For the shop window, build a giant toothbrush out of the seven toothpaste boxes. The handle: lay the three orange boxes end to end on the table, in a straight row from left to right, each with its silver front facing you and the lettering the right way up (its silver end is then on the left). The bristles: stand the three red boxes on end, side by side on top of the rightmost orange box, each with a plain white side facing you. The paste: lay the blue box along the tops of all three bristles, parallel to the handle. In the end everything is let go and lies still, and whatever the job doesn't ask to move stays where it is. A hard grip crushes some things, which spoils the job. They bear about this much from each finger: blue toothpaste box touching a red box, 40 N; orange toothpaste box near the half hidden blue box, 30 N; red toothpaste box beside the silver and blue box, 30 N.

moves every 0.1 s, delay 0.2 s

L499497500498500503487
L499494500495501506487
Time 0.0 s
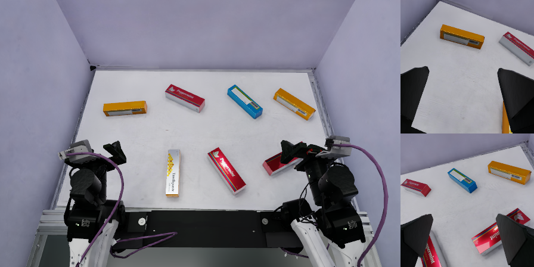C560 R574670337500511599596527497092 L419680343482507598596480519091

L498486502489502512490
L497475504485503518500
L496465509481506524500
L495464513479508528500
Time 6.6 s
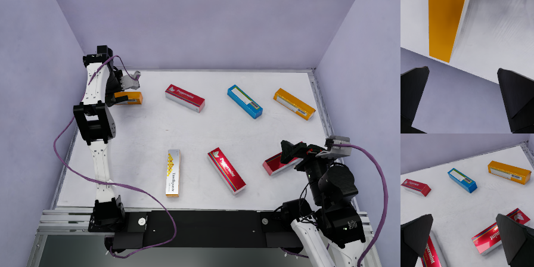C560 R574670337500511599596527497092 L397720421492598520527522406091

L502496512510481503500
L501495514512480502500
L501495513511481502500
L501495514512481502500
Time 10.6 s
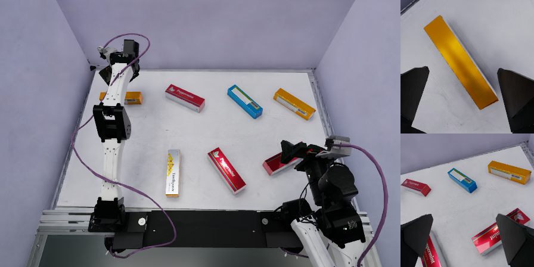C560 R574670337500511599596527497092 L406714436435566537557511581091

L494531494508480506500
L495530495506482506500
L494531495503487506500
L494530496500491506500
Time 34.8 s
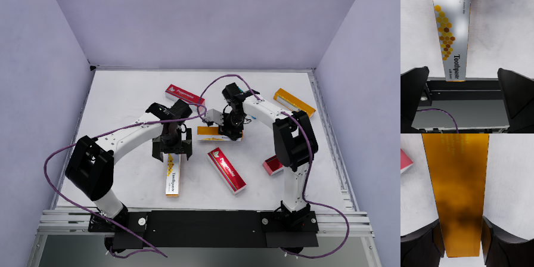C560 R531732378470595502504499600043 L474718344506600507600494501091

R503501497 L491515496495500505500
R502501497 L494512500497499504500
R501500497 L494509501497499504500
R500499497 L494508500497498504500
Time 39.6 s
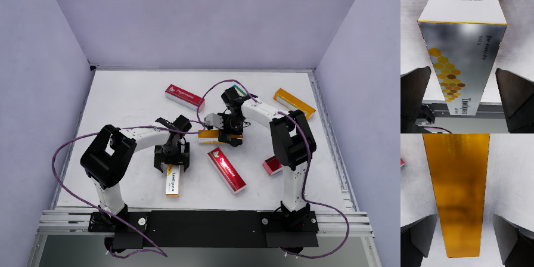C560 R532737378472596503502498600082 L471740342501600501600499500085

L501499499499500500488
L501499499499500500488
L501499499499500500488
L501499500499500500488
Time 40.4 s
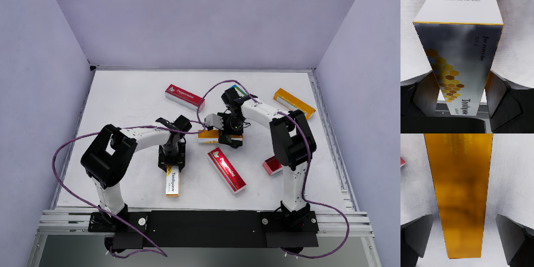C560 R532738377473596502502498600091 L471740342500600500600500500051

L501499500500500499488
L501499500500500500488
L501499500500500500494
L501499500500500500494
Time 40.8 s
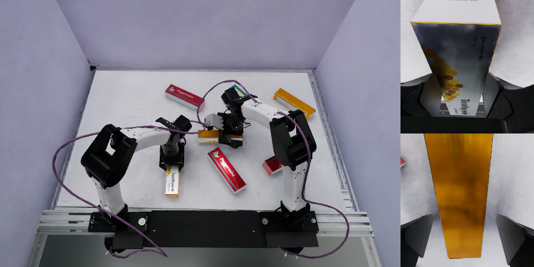C560 R532738377473596502502498600091 L471740342500600500600500500044

R501492501 L501499501500500500494
R502485501 L501499501501500499504
R504467501 L501492501
R506449502 L500486500
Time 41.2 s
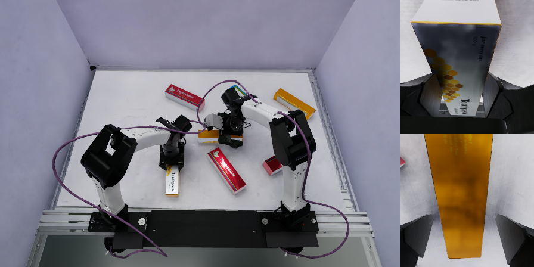C560 R532738377472596502502498600091 L471740342500600500600500500044

R491434506499506508500 L501469503502499499500
R476429508496511515500 L501454505503497498500
R463437506489516521500 L504450522512487492500
R456447501482520525500 L505454535520477487500
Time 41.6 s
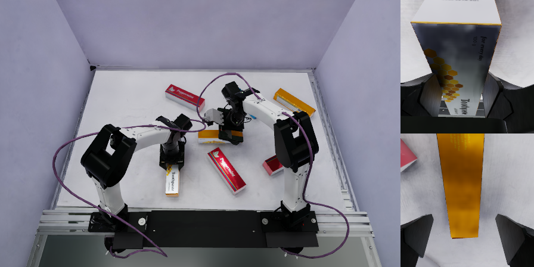C560 R530727378470595502503498600091 L471737342500600500600500500044

R453456496476521526500 L504463544524470483500
R452465493470521527500 L503469553526465481500
R453464492467519526500 L502470557527465479500
R453459492467518526500 L501468559528464477500
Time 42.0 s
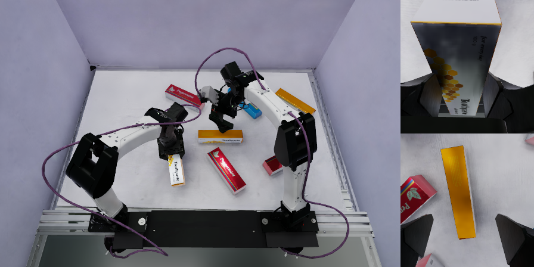C560 R516708381448585501517509598091 L474724350510598516598487517044

R459456492469515524500 L499461561529465475500
R465456490470512522500 L498454562531466474500
R473462490473509518500 L496451558530470474500
R478468491476507516500 L495450553528473475500
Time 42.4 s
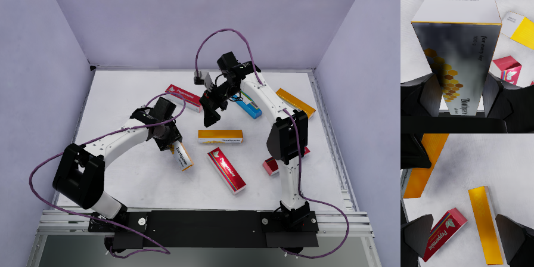C560 R503697380428569491526538589091 L474717364518590540584465542044

R485478493481504511500 L494453544525477478500
R490483496485503508500 L493456539523481481500
R493489500490502506500 L494463531519485485500
R497495500493501504500 L494469525517489488500
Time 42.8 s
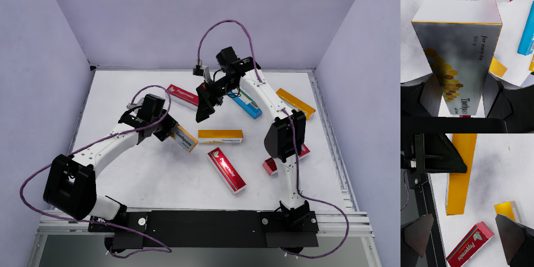C560 R496688378419556485525557578091 L472707375521577560563442552044

R499498501495501502500 L495475520514492491500
R500499502496501502500 L496479516512494494500
R500500502497501501500 L496481515511496495500
R500500502497501501500 L496481514511496496500
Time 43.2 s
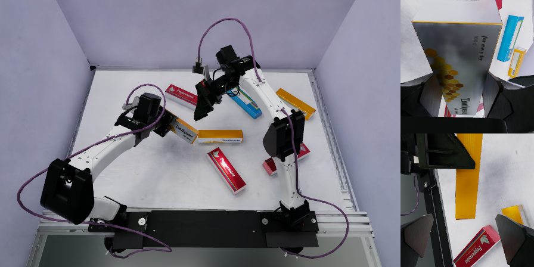C560 R495686377417553483524562575091 L472703378522571567554434553044

R500501503 L496482514511497496500
R500501503 L496482513510497496500
R501500503 L497483512510497497500
R501498502 L499485511508498497500
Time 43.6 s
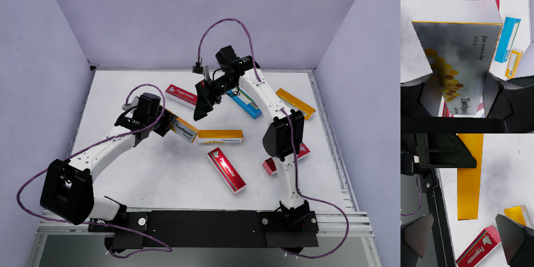C560 R495686377417552482524564573091 L471702379522570568552432552044

R501497501 L501489508506499498500
R500498501 L502494506504500499500
L501498503
hold
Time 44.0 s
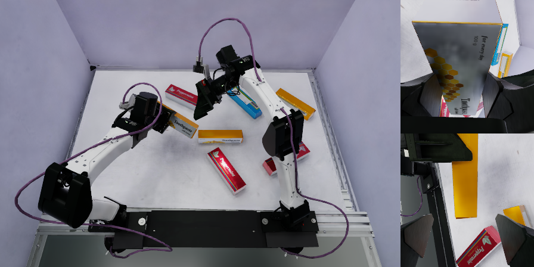C560 R495686378416552482524564573091 L471698382522564574549428549044

hold
L500502499
L500502499
L500502499
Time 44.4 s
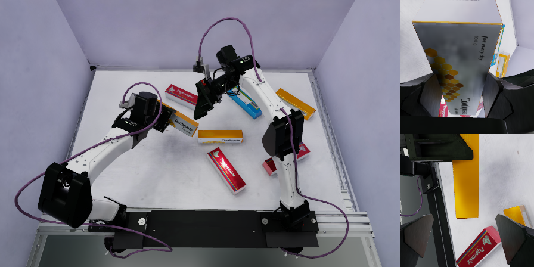C560 R495686378416552482524564573091 L471698382522563575549427547044

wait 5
R498502499
R496505498
R490511496501499500500
R484518493
R478522489
R473520486503499501500
R471512485506499502500
R472504488508500502500
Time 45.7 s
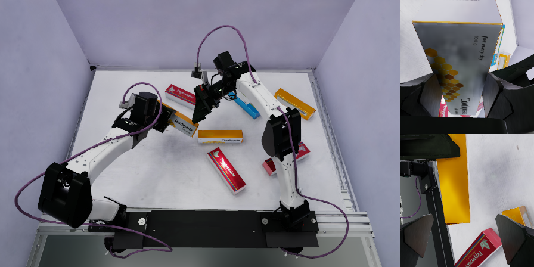C560 R492695377417552480525568569091 L471698382522563575549427547044

R476497493509501503500
R480496496509502502500
R486496496508502501500
R490495497507502501500
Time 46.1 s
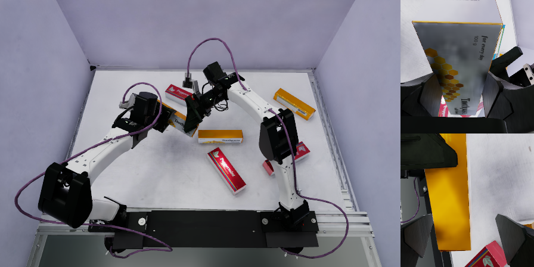C560 R485701373417551478523568569091 L471698382522563575549427547044

R493492497507501501500
R496490498507501501500
R497488497507501500500
R497489496506501500500
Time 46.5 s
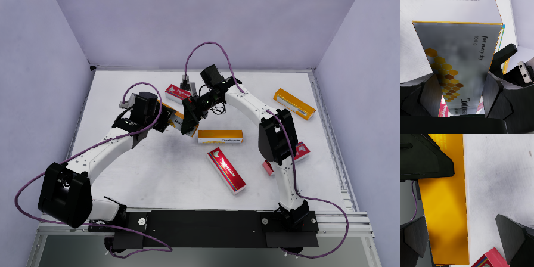C560 R482703373416551479523567570091 L471698382522563575549427547044

R498489496506501500500
R498489495506500500500
R498490496505500500500
R498492499504500500500
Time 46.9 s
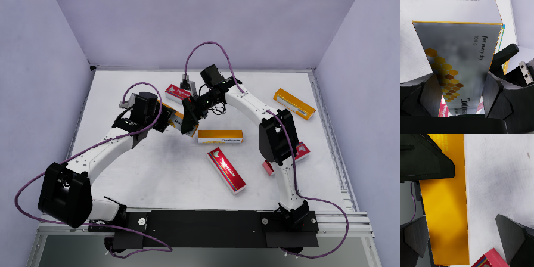C560 R482702372416551480524566571091 L471698382522563575549427547044

hold
R501505501
R501506501
R501505500
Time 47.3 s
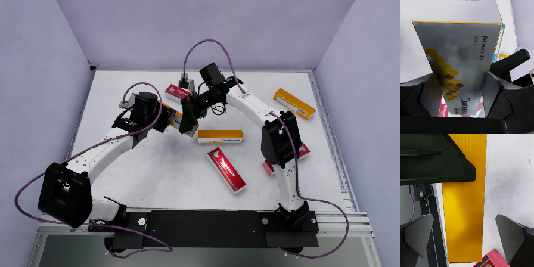C560 R481699372416552483523563574091 L471698382522563575549427547044

R500503501
R500503500
R500503500
R500503500
R500503500
R500503500
R500503500
R500503500
R500503500
R500503500
R500503500
R500503500
R500502500
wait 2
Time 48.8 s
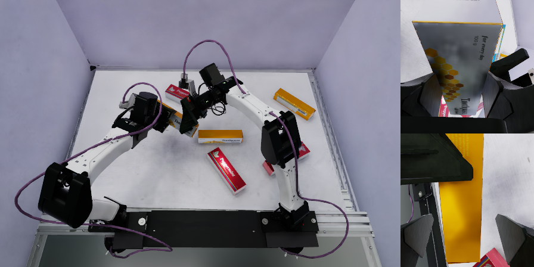C560 R482699372416552483524563574091 L471698382522563575549427548044

hold
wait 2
R500499500500500501494
R500499500500500501494
R500499500500500501488
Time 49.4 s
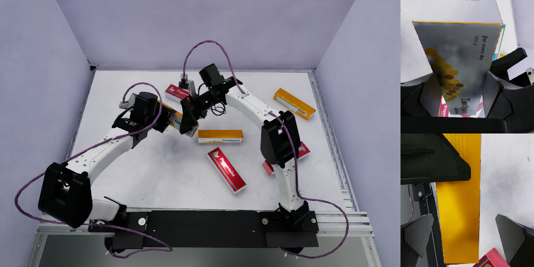C560 R482700372417552483524563574090 L471698382522563575549427548044

R500499499500500501488
R500499499500500501488
R500499499500500501488
R499497500500500501488
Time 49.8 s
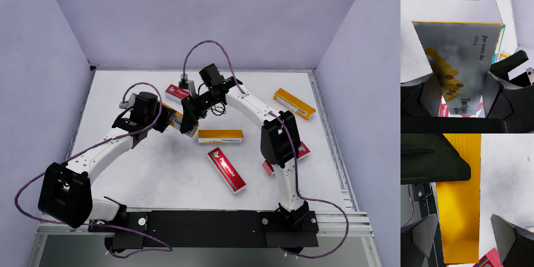C560 R482700372417552482524563574075 L471698382522563575549427548044

R499496500501500501488
R499496500501500501488
R499496500501500501488
R500497500500500501488
